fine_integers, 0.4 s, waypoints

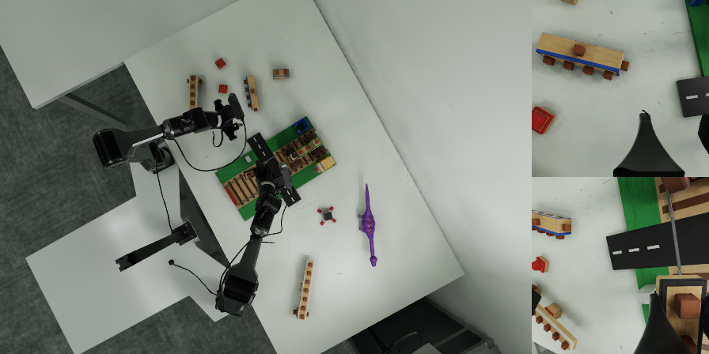R 327 69 115, 18 51 -84, -13 -83 -54, 31. L 327 268 137, 50 -4 -87, -9 -100 0, 41. Camera 294 -5 1331, 2 4 -100, 88 -47 0
32657,6875,11540,-25682,2311,-1811,3065,32729,26836,13668,30144,-1379,8039,4122

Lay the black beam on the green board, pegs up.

26439,-1680,7424,-30555,393,-2614,0,32711,26832,13653,30140,-1373,8029,4178
